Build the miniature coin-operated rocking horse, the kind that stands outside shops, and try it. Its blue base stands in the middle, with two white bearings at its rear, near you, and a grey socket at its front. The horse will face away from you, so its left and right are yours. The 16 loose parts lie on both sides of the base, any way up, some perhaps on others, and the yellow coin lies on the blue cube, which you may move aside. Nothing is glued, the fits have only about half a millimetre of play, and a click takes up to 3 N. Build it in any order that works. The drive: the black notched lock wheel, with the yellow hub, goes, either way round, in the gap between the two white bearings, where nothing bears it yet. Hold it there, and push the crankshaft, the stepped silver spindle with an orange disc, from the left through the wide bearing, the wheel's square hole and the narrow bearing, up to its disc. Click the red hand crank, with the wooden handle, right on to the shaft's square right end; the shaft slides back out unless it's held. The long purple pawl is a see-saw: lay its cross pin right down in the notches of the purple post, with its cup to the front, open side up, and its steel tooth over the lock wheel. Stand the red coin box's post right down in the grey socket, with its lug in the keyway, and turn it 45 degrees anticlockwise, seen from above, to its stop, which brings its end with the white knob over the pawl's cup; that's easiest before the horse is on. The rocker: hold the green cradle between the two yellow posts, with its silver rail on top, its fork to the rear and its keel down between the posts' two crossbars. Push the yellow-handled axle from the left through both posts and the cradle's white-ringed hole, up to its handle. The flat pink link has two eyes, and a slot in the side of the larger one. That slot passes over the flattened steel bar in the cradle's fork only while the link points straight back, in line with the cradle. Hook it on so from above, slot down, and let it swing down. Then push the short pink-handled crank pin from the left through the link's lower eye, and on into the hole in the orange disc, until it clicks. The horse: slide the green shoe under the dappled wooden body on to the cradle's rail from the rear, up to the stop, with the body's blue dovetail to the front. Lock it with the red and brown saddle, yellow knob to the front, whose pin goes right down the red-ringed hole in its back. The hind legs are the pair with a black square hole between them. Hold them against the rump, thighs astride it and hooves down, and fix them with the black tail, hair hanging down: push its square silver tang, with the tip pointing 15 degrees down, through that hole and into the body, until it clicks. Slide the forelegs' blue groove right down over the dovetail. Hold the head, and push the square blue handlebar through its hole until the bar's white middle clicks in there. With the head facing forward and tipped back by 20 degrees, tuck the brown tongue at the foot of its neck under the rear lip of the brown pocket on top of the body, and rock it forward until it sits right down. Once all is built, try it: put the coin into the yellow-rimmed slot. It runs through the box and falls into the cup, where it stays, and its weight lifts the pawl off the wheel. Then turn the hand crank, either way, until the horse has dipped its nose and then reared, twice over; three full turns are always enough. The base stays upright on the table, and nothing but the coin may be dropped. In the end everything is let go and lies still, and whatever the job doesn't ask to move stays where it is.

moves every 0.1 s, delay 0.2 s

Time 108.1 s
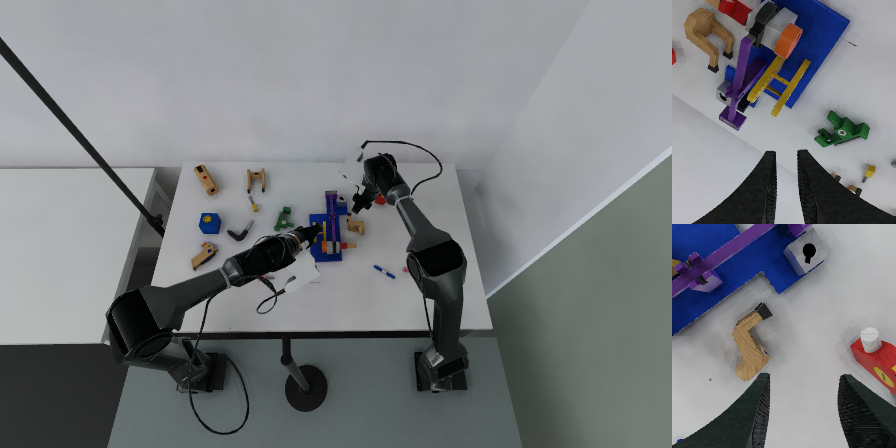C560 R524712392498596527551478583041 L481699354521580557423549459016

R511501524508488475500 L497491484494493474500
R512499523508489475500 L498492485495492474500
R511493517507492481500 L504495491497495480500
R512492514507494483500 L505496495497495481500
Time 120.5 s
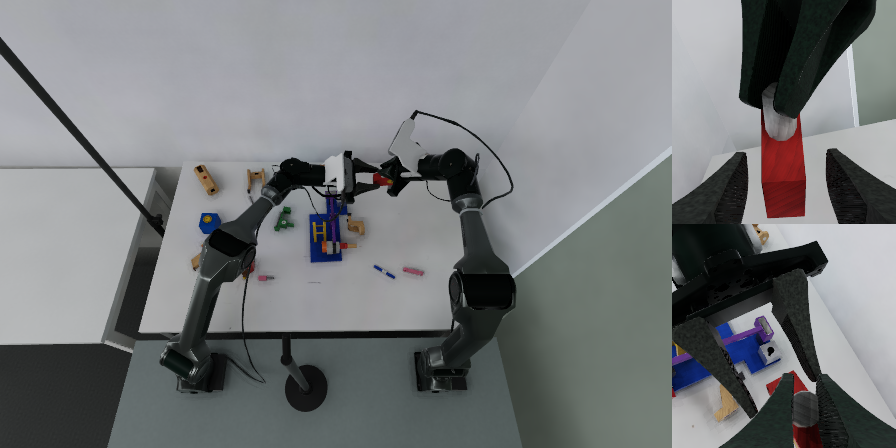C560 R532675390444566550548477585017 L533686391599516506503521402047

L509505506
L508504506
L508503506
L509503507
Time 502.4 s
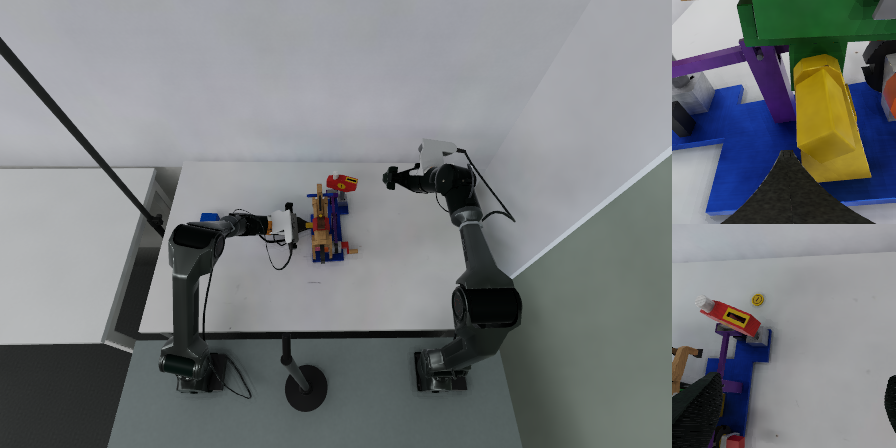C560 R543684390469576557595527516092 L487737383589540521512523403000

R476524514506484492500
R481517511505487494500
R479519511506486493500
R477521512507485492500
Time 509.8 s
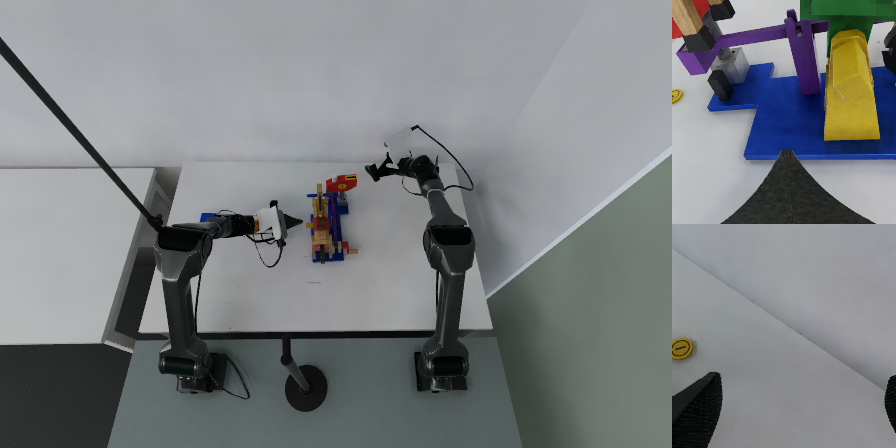C560 R536720436455560566581497558093 L476734386586541531524521405000

R477517516506492505500 L491497508501497500500
R478517509505491503500 L495498505
R477515502503489501500 L498499503
R476513496502487500500
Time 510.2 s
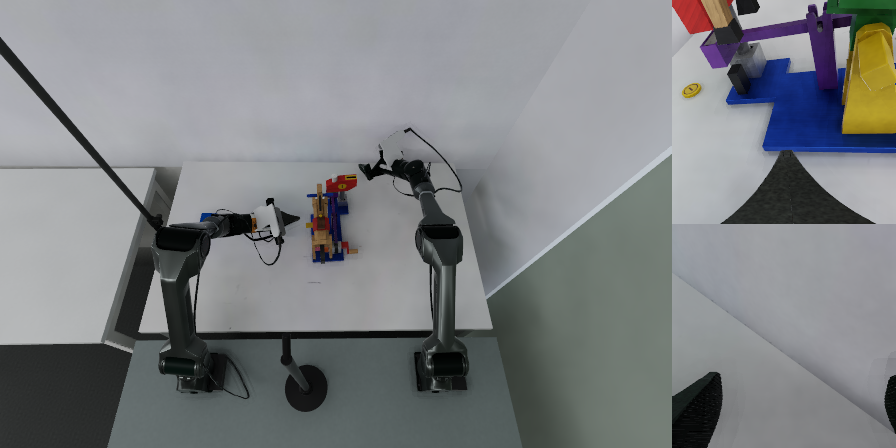C560 R532730444451554568579495561093 L474733388585540535528522407000

R472507493501486501500
R469503492500486502500
R468497492500488504500
R468495492500489504500
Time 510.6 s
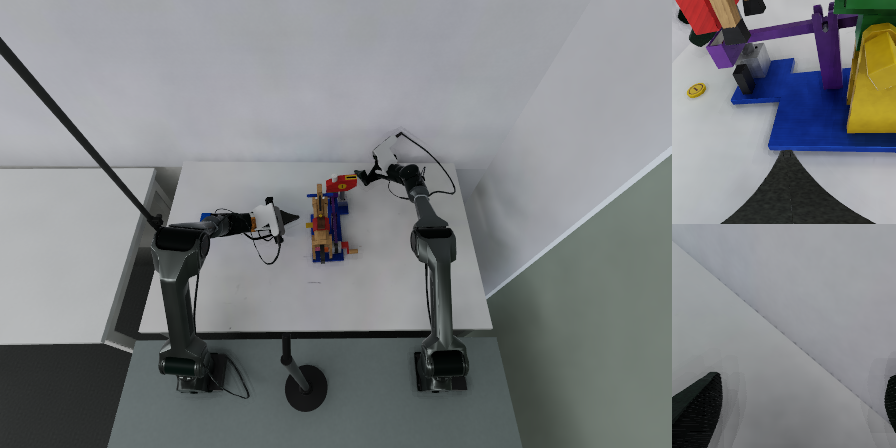C560 R528737444446554564572492568092 L474733389585540535528523407000

R469493492500490504500
R469491492500491504500
R471489492500492504500
R473488492500493504500
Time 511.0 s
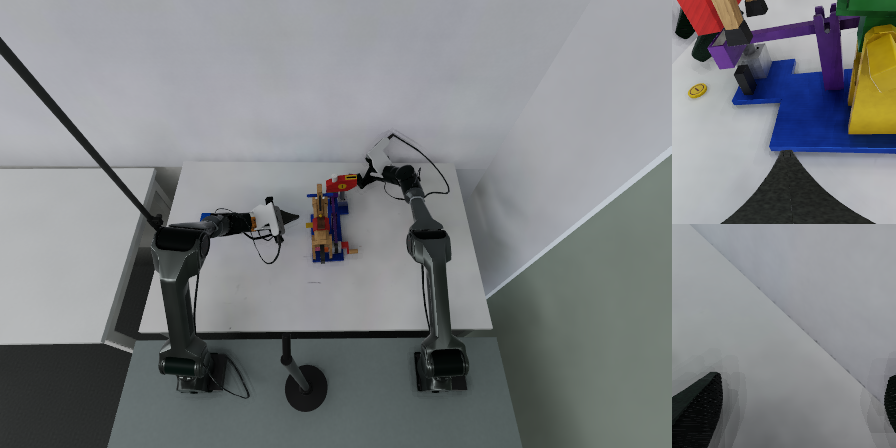C560 R522740444441554560567491574092 L474733389585540535528523407000

R478488492500494504500
R480487492499494504500
R481488492499494504500
R483489492498494505500
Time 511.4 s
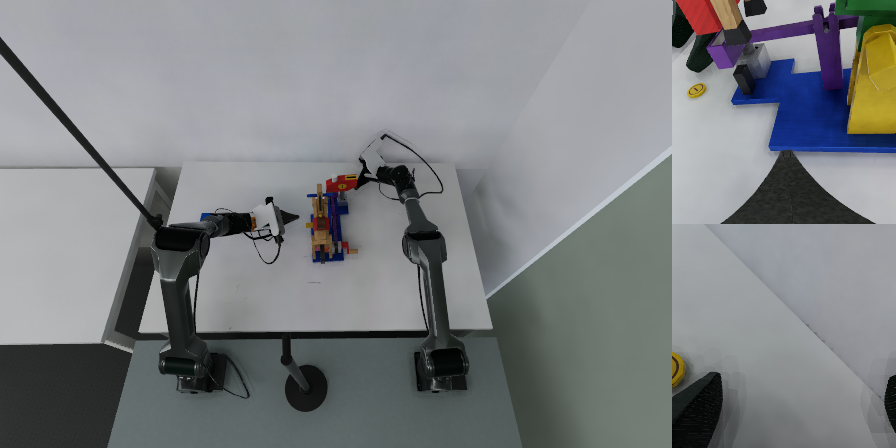C560 R517740443438553559564490576092 L474733389585540535528523407000

R482490490498494505500
R481490490498494504500
R483489491498494504500
R485488491498495504500
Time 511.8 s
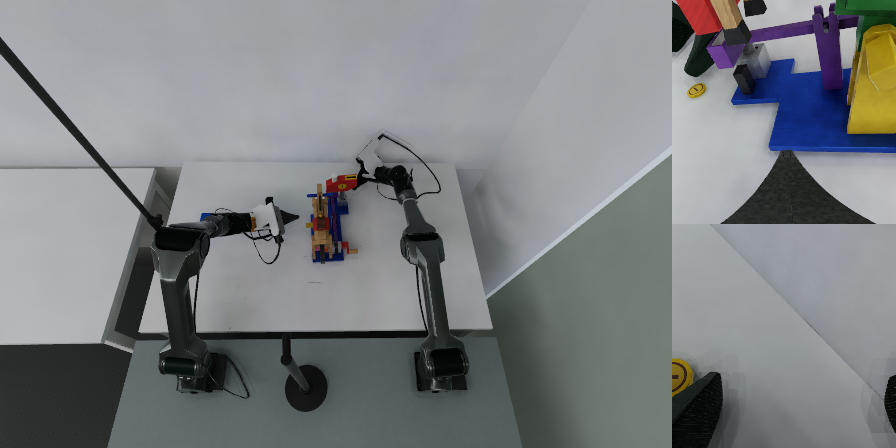C560 R516741443437552557563491577092 L474733389585540535528523407000

R487488491498496504500
R489488492498496504500
R489486493499496504500
R489486493499496504500
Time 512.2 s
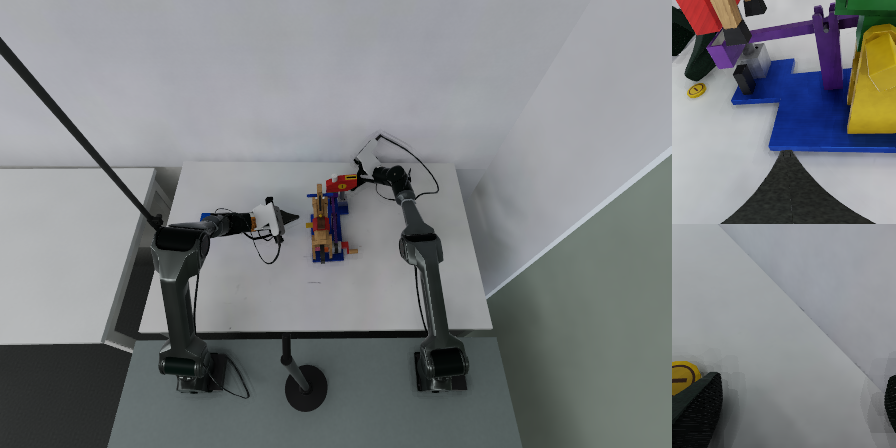C560 R514741443436553556562491578092 L474733389585540535528523407000

R490487494499497504500
R493488496500498503500
R496491498
R499497499
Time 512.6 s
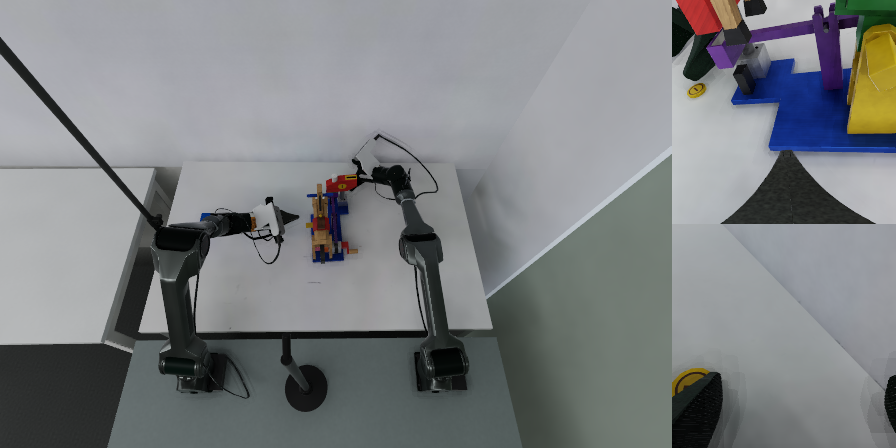C560 R512739441433551554560493580092 L474733389585540535528523407000

hold
R500503499
R500502499
hold
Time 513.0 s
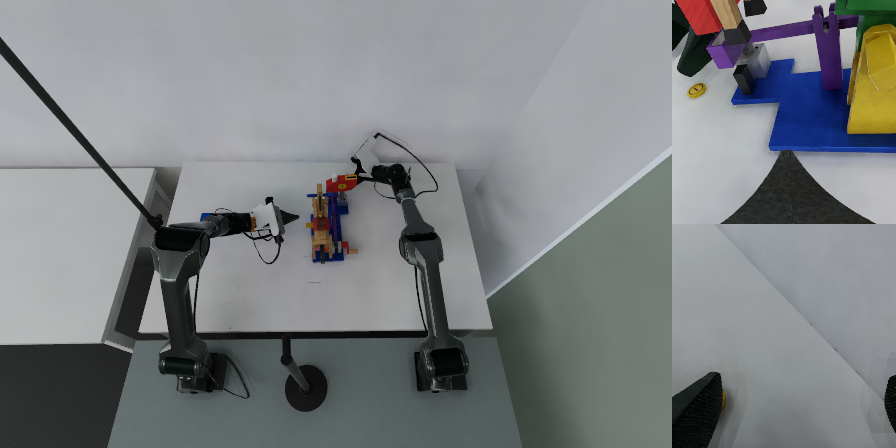C560 R512738441433551554559494580092 L474733389585540535528523407000

hold
R501498502
hold
hold
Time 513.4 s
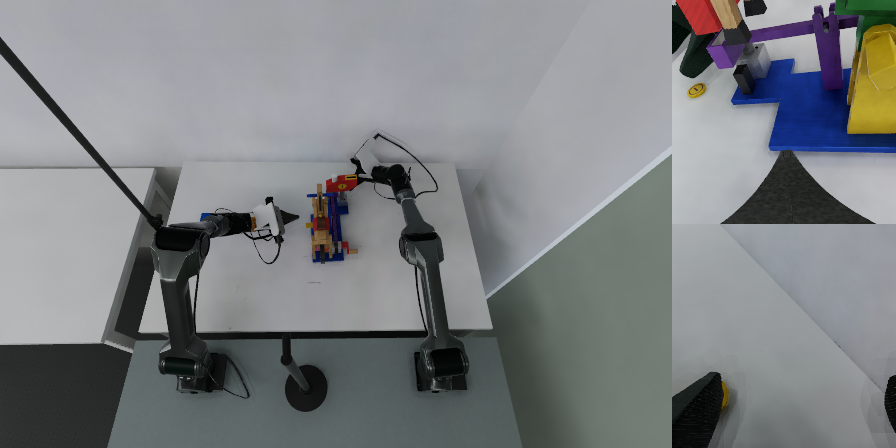C560 R512738441432551553559494580092 L474733389585540535528523407000

R501502500
R501503500
R501503500
R501502500
